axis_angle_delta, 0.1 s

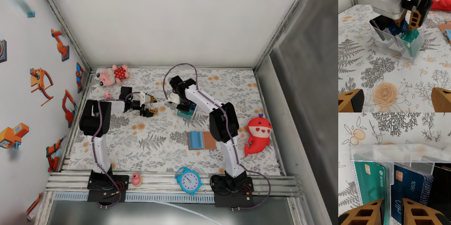R 405 -87 65, 17 -10 -98, 92 -34 19, 16. L 411 89 64, 9 -96 -27, -99 -10 1, 66. Camera -118 -12 946, 48 2 -87, 2 -100 -1

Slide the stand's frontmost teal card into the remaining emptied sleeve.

right position: -0.6 0.4 0.0; rotation: -0.57 0.81 -0.12 0.7; gripper: 1.5
left position: 0.0 0.0 0.0; rotation: 0.27 -0.92 0.29 0.1; gripper: 6.6
